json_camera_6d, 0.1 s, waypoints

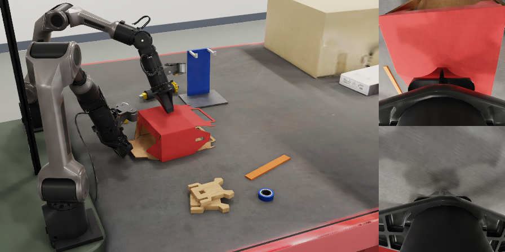R -200 79 1298, 21 72 66, -76 -31 58, 6. L -62 -53 1352, 35 93 14, -33 -1 94, 0. Camera 692, 0 -88 -47
{"right": {"position": [-0.200, 0.079, 1.298], "rotation": [-0.616, 0.622, -0.482, -0.759, -0.306, 0.575], "gripper": 0.006}, "left": {"position": [-0.062, -0.053, 1.352], "rotation": [-0.875, 0.375, -0.305, -0.334, -0.014, 0.942], "gripper": 0.000}}

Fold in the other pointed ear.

{"right": {"position": [-0.200, 0.054, 1.291], "rotation": [-0.639, 0.685, -0.351, -0.698, -0.324, 0.639], "gripper": 0.046}, "left": {"position": [-0.071, -0.043, 1.359], "rotation": [-0.889, 0.338, -0.310, -0.344, -0.045, 0.938], "gripper": 0.000}}
